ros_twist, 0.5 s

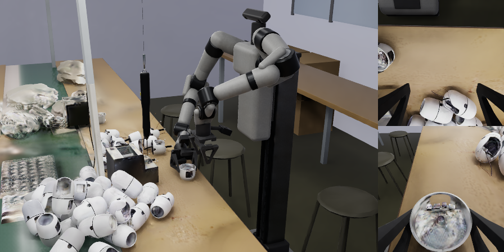R 339 93 45, 10 93 -34, 100 -10 1, 70. L 337 262 172, -3 0 -100, 1 100 0, 89. Camera 930 1692 857, -33 -88 -34, -94 35 0

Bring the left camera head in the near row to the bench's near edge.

right_twist: {linear: {x: 0.001, y: 0.000, z: -0.008}, angular: {x: 0.00, y: 0.00, z: 0.00}}
right_gripper: {position: 0.059}
left_twist: {linear: {x: 0.000, y: 0.000, z: 0.000}, angular: {x: 0.00, y: 0.00, z: 0.00}}
left_gripper: {position: 0.089}
